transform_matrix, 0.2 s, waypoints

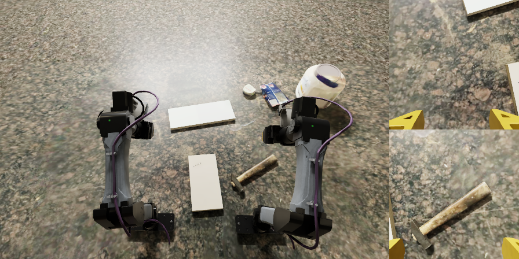R 267 -266 302, 41 1 -91, -2 -100 -3, 69. L 283 248 311, 45 -5 -89, -8 -100 1, 45. Camera -127 29 986, 53 2 -85, 3 -100 -1
right matrix: 0.911 -0.024 0.412 0.267 -0.032 -0.999 0.014 -0.266 0.412 -0.026 -0.911 0.302; gripper: 0.069
left matrix: 0.892 -0.083 0.445 0.283 -0.069 -0.997 -0.046 0.248 0.447 0.010 -0.894 0.311; gripper: 0.045

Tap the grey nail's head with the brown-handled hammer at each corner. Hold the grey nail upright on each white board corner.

right matrix: 0.906 -0.175 0.385 0.256 -0.180 -0.983 -0.024 -0.255 0.382 -0.047 -0.923 0.287; gripper: 0.068
left matrix: 0.911 -0.140 0.388 0.273 -0.132 -0.990 -0.047 0.215 0.390 -0.008 -0.921 0.296; gripper: 0.022
